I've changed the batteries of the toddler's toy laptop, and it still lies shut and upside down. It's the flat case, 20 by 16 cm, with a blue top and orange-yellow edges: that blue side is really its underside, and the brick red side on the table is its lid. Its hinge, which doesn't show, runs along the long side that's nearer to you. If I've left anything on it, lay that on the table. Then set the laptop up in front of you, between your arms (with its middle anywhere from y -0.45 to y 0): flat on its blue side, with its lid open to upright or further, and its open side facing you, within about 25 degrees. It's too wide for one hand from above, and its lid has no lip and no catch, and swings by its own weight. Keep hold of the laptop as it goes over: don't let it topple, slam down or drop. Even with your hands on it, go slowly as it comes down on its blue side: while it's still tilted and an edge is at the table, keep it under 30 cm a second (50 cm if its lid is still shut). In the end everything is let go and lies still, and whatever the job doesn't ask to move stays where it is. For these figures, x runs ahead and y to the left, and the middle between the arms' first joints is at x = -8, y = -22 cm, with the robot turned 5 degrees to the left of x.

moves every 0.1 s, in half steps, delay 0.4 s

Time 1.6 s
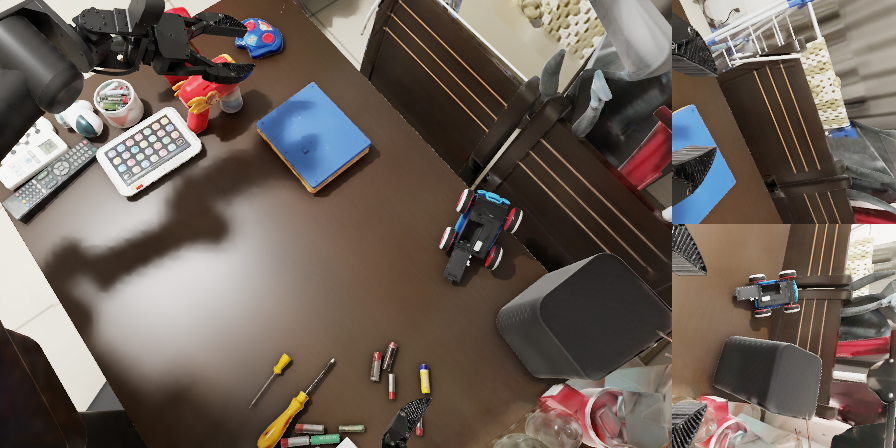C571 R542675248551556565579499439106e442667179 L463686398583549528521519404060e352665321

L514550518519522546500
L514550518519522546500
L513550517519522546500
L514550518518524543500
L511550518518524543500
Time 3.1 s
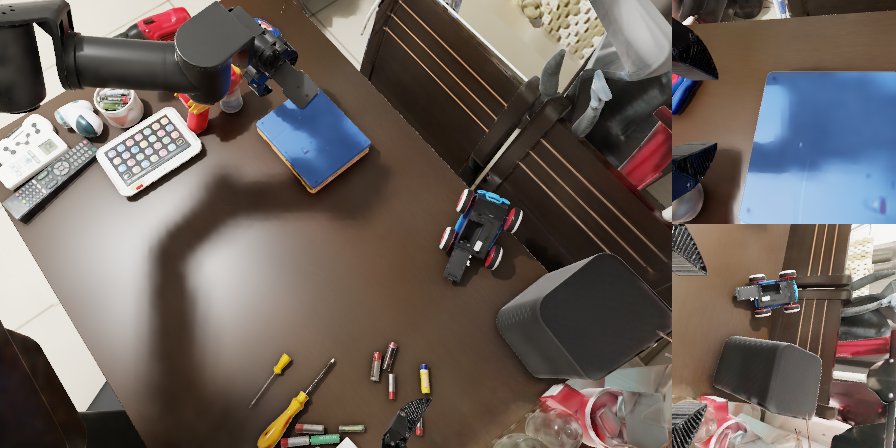C571 R542675248551556565579499439106e442667179 L469724412505592539430531436056e390643358

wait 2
L504522501
L507544500
L508552493497498500500
L504550491
L505538494
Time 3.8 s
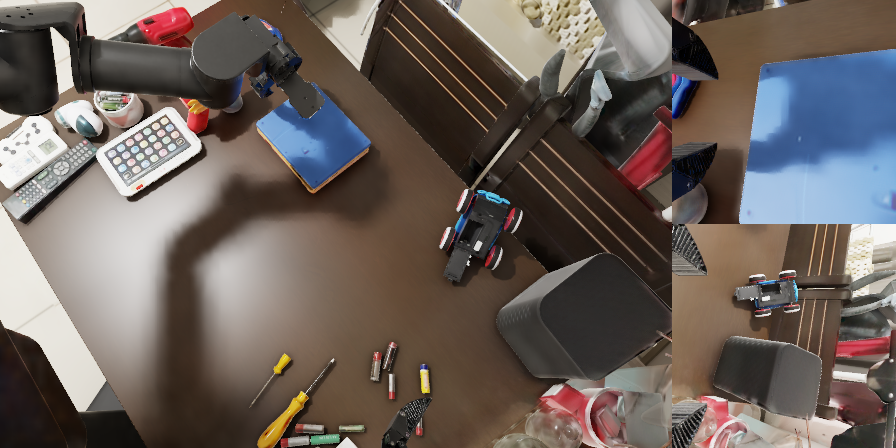C571 R542675248551556565579499439106e442667179 L470726413501591542426529439056e396643356

Re505492484 L503530492
Re505492479 L505518489
R502502494 L509508484
L512504477
L513504472
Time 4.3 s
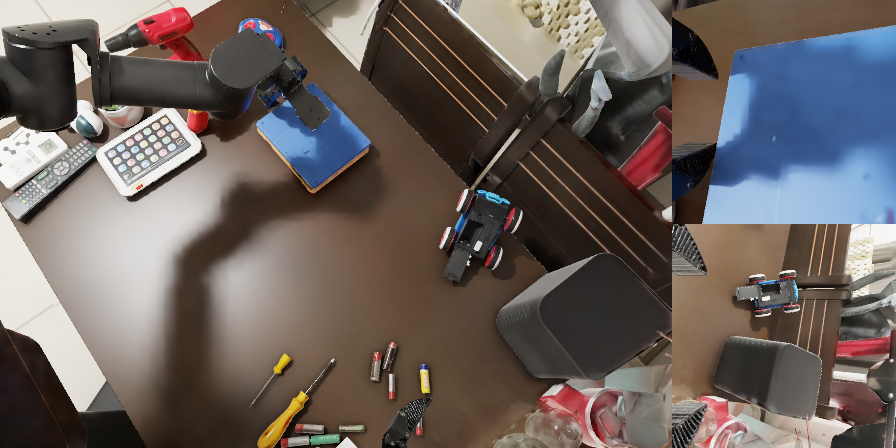C571 R542675248551555566579499439106e442667178 L472736413501591541427529438056e401646352

R496510529496490499460 L519506457500504500500
R491522556491478496460 L523506445
R490516547492482497460e534486470 L516506457498504499500
R490520545492482497460e540484472 L519506457498506499500
R491524556489478495460 L519504450499506502500
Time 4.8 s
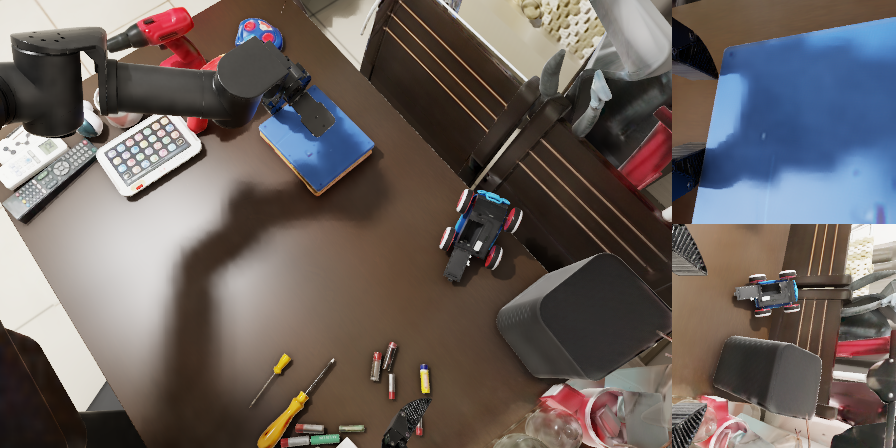C571 R542676248551556566580498440104e443666176 L474737409501591542427529438056e404647350

R490526555490478497460 L522506447
R489524559491478496460 L527506443498506499500
R490528565489476495466 L524504443
R489526556491478496478 L522506447497504500500
R490526555491478496492 L524506443497506500500
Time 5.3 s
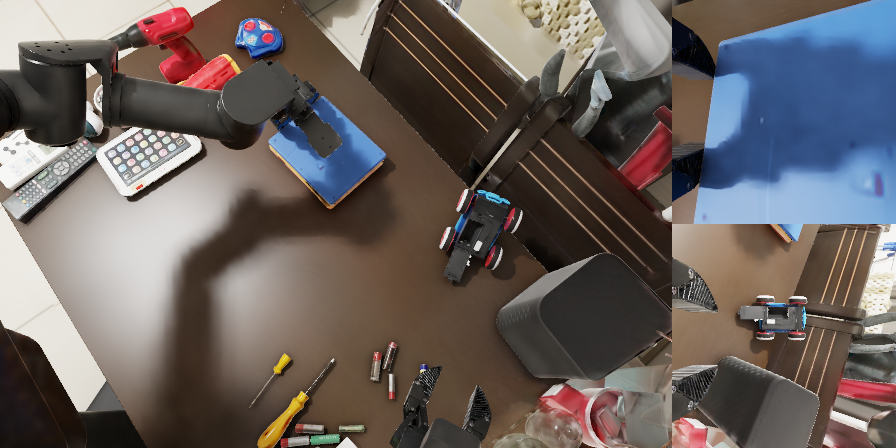C571 R540681261541560569589491455042e453663171 L479737399502591542425529441056e404649348

R491530560488476496500 L522504442500506500500
R491526553491478496500 L523506445
R493526554491478496500 L521506448497506500500
R489534559488476496500 L519504454
R491526553491480496500 L517504460
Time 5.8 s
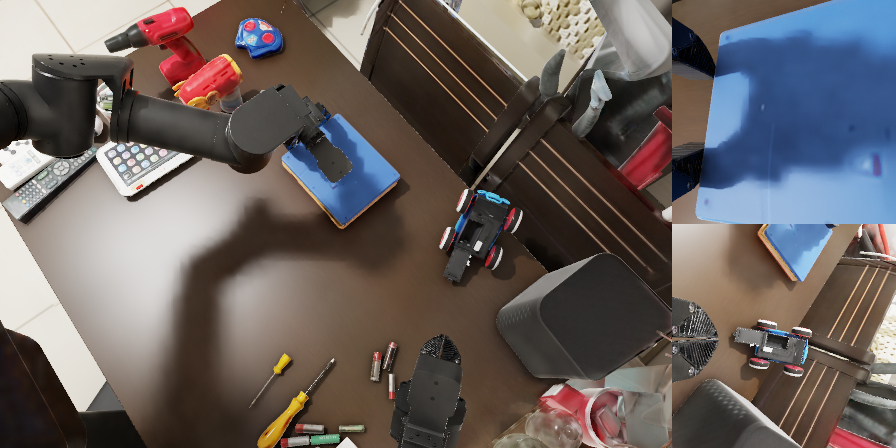C571 R538687275530565570595484474000e467660171 L485737387504591542423529443056e407651344

R491530553491478496500 L513504465500504500500
R490536557489476495500 L509504474
R495530548491480496500 L507504478
R493532550491478496500 L505504479
R494538555489476495500 L502504487
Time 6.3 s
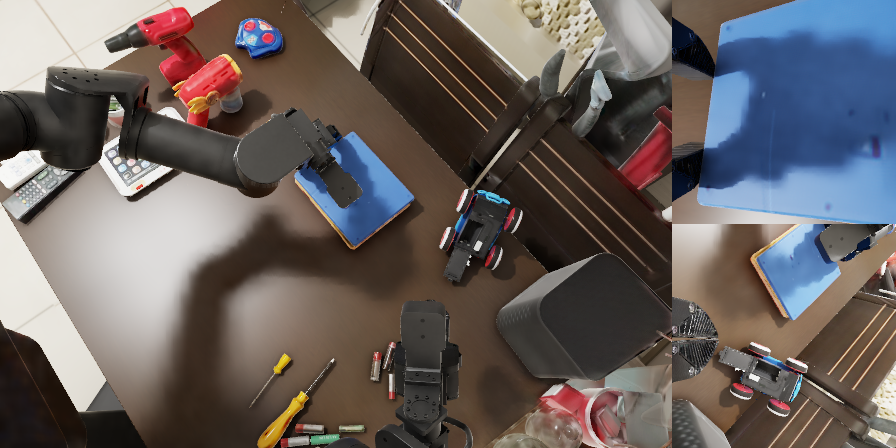C571 R535694289519570569598479495000e481658176 L490737377505591541421529446056e411652340

R495534548491480496500 L501504488
R493534547491480496500 L496500495
R493540554488476496500 L492496504
R493536547490480497500 L491496509
R496536546491480496500 L495492506488504493460
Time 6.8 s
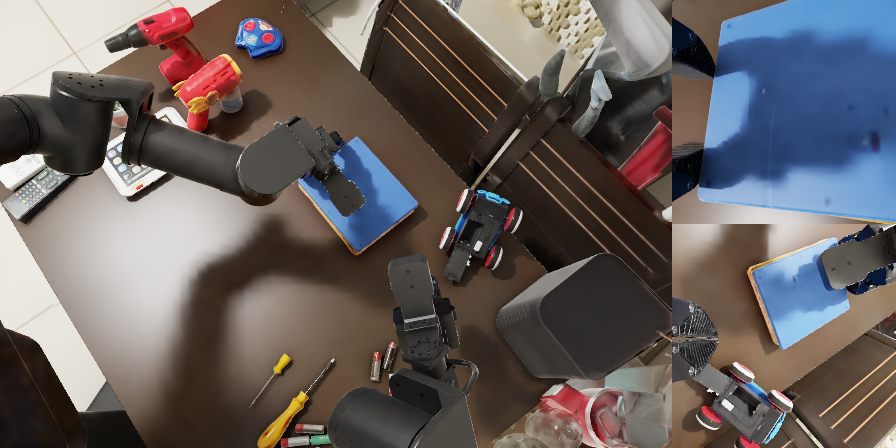C571 R533703302508575565595475517000e492655186 L491737374506591541421529447056e412652339

R493544550489478495500 L499486502478508486460
R494538545491480496500 L497486508479506487460
R497534538492482497500 L499488502479506487471
R501534533492484497500 L503488500478506486482
R498530530494486498500 L500488507482504487494
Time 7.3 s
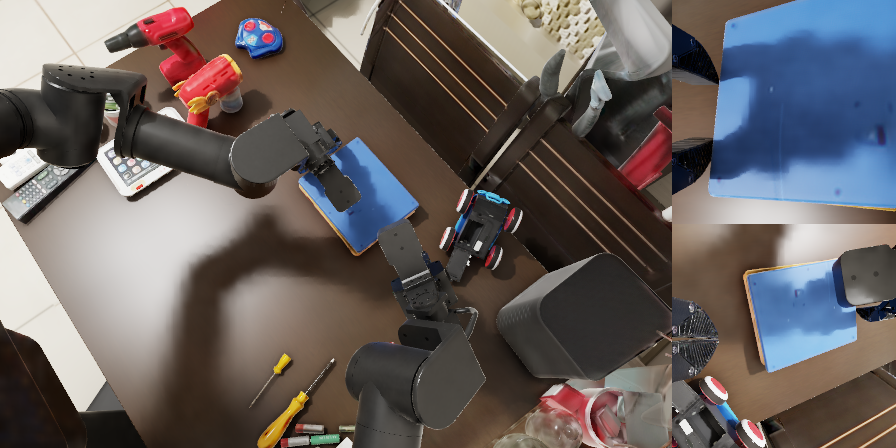C571 R531713314499581558589474538000e498654199 L490736374509593536420528447039e408652342

R499518522497492498500 L500492503489504492500
R504508508 L504492501481506489500
L508488503470508483500
L504482518471506482500
L503486517476506485500
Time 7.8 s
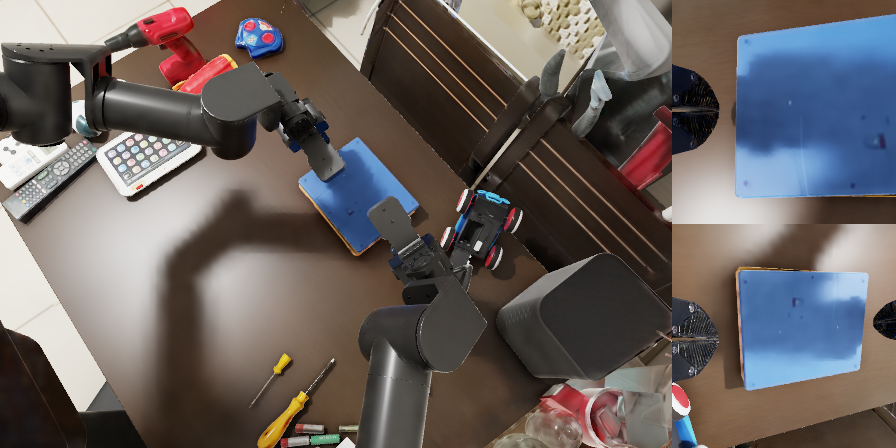C571 R529721322493585552581475553000e501652211 L491733376521596519420528447000e397650350

L503492510479506487500
L506492509481504489500
L507492510481504489500
L509490511482504487500
L506492512487502491500
